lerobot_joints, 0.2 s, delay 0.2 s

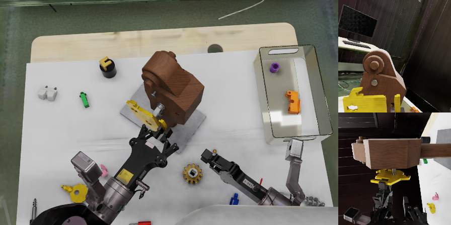R joints -29 40 -33 -108 102 7 25, 269 -24 199, 63 77 -6, -5 -3 -100, 20. L joints -22 59 93 -111 -47 -47 23, 318 69 232, 79 -62 0, -58 -74 34, 11. Camera 112 64 964, 32 -1 -95, -3 -100 0
{"right_j1.pos": -28.8, "right_j2.pos": 39.8, "right_j3.pos": -32.6, "right_j4.pos": -107.9, "right_j5.pos": 101.7, "right_j6.pos": 6.5, "right_j7.pos": 24.6, "right_grip.pos": 29, "left_j1.pos": -21.5, "left_j2.pos": 59.2, "left_j3.pos": 93.2, "left_j4.pos": -110.8, "left_j5.pos": -47.4, "left_j6.pos": -46.9, "left_j7.pos": 22.7, "left_grip.pos": 15}

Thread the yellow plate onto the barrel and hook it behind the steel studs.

{"right_j1.pos": -28.8, "right_j2.pos": 39.8, "right_j3.pos": -32.6, "right_j4.pos": -107.9, "right_j5.pos": 101.7, "right_j6.pos": 6.5, "right_j7.pos": 24.6, "right_grip.pos": 30, "left_j1.pos": -22.0, "left_j2.pos": 58.6, "left_j3.pos": 93.0, "left_j4.pos": -110.7, "left_j5.pos": -47.7, "left_j6.pos": -46.2, "left_j7.pos": 22.8, "left_grip.pos": 0}
